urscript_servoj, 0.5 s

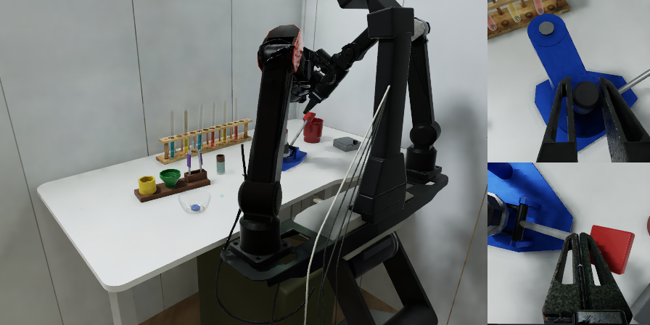R joints 16 101 -59 9 4 -8, 381 -209 163, 52 23 -82, 41 -91 0, 0. L joints -57 120 -84 -6 34 -17, 361 -64 221, 82 -29 -49, -33 -94 0, 20. Camera -496 756 501, 73 -57 -39, -61 -79 0
servoj([0.2756, 1.7672, -1.0365, 0.1603, 0.0627, -0.1442]) # right
rq_move(255) # right
servoj([-0.9983, 2.0902, -1.4612, -0.0971, 0.5995, -0.3053]) # left
rq_move(202) # left

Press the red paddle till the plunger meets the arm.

servoj([-1.0113, 2.1226, -1.5235, -0.0471, 0.6161, -0.3235]) # left
rq_move(201) # left
